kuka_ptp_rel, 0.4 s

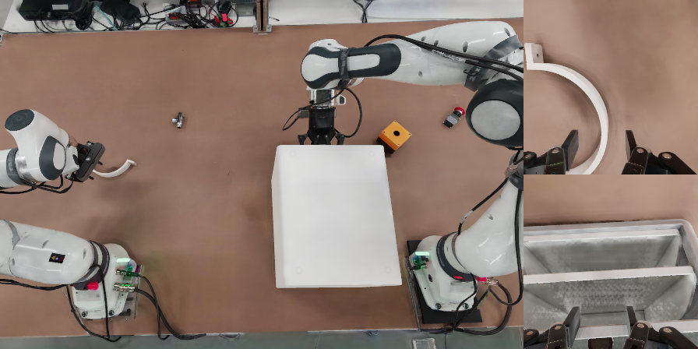R joints 15 30 23 -106 20 91 32, 275 -162 151, -80 -1 -59, 0 -100 1, 50. L joints -12 -5 28 -169 7 168 120, 318 607 45, 2 -1 -100, -92 38 -2, 50. Camera -95 12 1038, 36 1 -93, -2 -100 -2

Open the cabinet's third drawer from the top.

R: PTP_REL {A1 -0.09, A2 1.87, A3 0.42, A4 -1.72, A5 1.77, A6 -0.09, A7 -0.75}
R: GRIP(50.2)
L: PTP_REL {A1 0.22, A2 0.89, A3 -0.99, A4 0.05, A5 -1.76, A6 0.66, A7 0.94}
L: GRIP(50.1)
